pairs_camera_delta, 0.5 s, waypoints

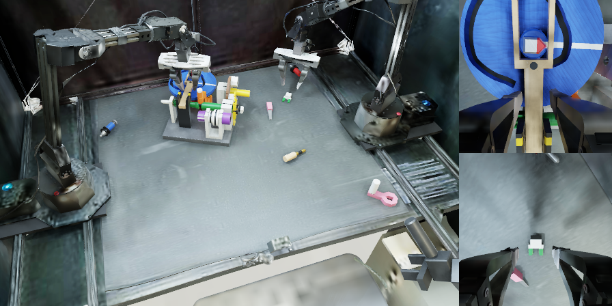R 212 -238 1314, -10 82 57, 92 28 -25, 42. L -129 -205 1187, 5 58 82, 99 10 -13, 29. Camera 864, 0 -67 -74

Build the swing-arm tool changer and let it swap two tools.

R: position x=+0 y=+0 z=+0 rotation rx=+0.0 ry=+0.0 rz=+0.1 grip=-1 | L: position x=-3 y=-22 z=-39 rotation rx=-0.2 ry=-0.1 rz=+0.8 grip=-1
